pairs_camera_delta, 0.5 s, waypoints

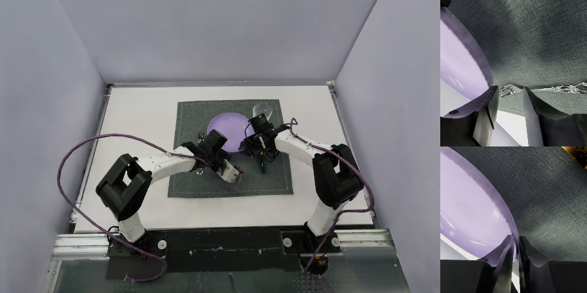R 97 9 1025, -24 11 97, 45 90 0, 5. L -26 28 1007, 32 7 95, -53 84 11, 32. Camera 953, 1 -51 -86

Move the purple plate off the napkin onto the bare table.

R: position x=+165 y=+91 z=-52 rotation rx=-0.4 ry=+14.4 rz=+24.8 grip=-5 | L: position x=+0 y=+0 z=+0 rotation rx=-0.1 ry=-0.1 rz=-0.1 grip=+1
